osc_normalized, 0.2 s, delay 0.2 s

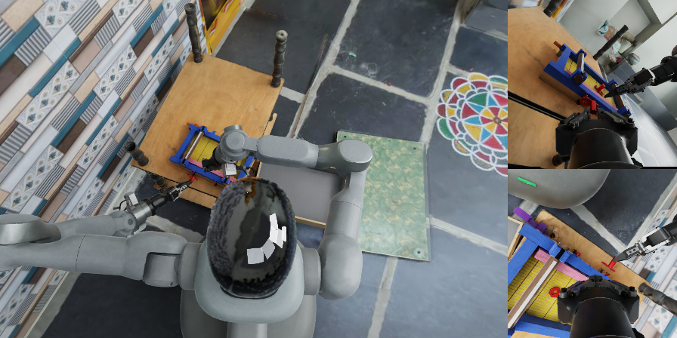R 360 208 428, 0 44 -90, -32 85 42, 0. L 315 267 409, 70 -63 -35, -25 -66 71, 12. Camera -41 0 1533, 36 2 -93, 9 -100 2

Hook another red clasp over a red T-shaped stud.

[-0.003, 0.001, -0.035, 0.000, 0.000, 0.000, 1.00, 0.018, 0.002, -0.004, 0.000, 0.010, 0.013, 1.00]
